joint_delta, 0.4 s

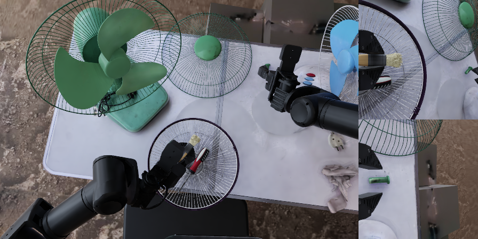R joints -93 -44 135 -92 -130 -11 -37, 593 -288 61, 60 -10 -79, -16 -99 0, 42. L joints -4 39 -36 -140 69 65 47, 302 13 91, 50 -37 -78, -61 -79 -1, 22. Camera 198 37 993, 22 0 -98, 1 -100 0

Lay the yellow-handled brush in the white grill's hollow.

R500500499500499500500501 L502503462535432463453478
